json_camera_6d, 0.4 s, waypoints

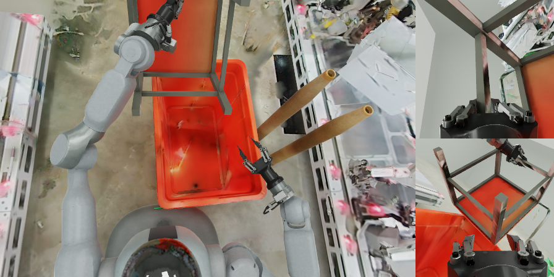R 142 18 953, -56 -79 23, 73 -61 -32, 59. L -59 -484 780, 47 -84 26, -17 20 96, 23. Camera 1533, 17 -29 -94
{"right": {"position": [0.142, 0.018, 0.953], "rotation": [-0.394, 0.012, -0.919, 0.726, -0.609, -0.319], "gripper": 0.059}, "left": {"position": [-0.059, -0.484, 0.780], "rotation": [0.865, 0.499, 0.050, -0.173, 0.202, 0.964], "gripper": 0.023}}

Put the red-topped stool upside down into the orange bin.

{"right": {"position": [0.136, 0.014, 0.955], "rotation": [-0.413, 0.034, -0.910, 0.713, -0.609, -0.347], "gripper": 0.058}, "left": {"position": [-0.057, -0.484, 0.775], "rotation": [0.864, 0.502, 0.047, -0.168, 0.198, 0.966], "gripper": 0.000}}
